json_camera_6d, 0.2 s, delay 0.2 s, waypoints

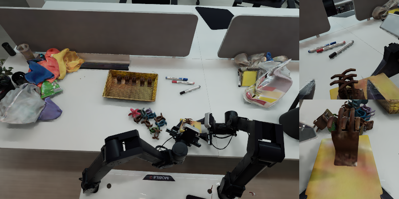R 231 145 916, -92 3 39, 21 -80 56, 60. L 181 120 854, 37 -73 58, 90 44 -2, 49. Camera 896, 1 -56 -83
{"right": {"position": [0.231, 0.145, 0.916], "rotation": [-0.330, -0.597, -0.731, 0.212, -0.802, 0.559], "gripper": 0.060}, "left": {"position": [0.181, 0.120, 0.854], "rotation": [0.245, -0.524, -0.816, 0.896, 0.443, -0.016], "gripper": 0.049}}

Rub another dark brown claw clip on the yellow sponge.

{"right": {"position": [0.233, 0.147, 0.920], "rotation": [-0.351, -0.597, -0.721, 0.213, -0.801, 0.560], "gripper": 0.021}, "left": {"position": [0.177, 0.115, 0.858], "rotation": [0.699, -0.311, -0.644, 0.495, 0.860, 0.122], "gripper": 0.050}}
